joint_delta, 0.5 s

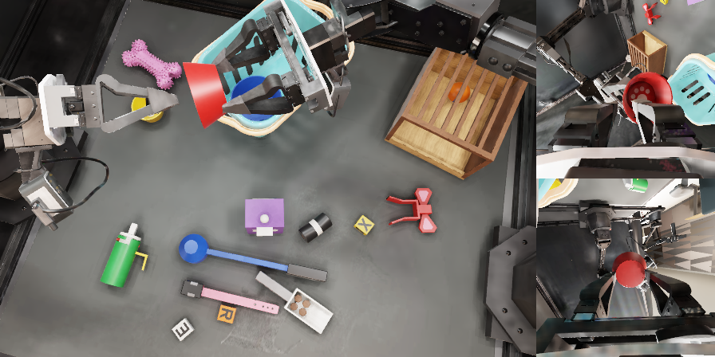R joints -30 17 -2 79 62 93, 101 81 288, -55 79 -26, -84 -51 20, 62. L joints -17 -37 44 69 45 43, 52 127 326, 41 -85 -33, 31 47 -83, 27. Camera -115 -29 700, 28 8 -96, 24 -97 -1

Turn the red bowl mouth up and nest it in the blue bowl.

R500500499500500500488 L536578462513486487499
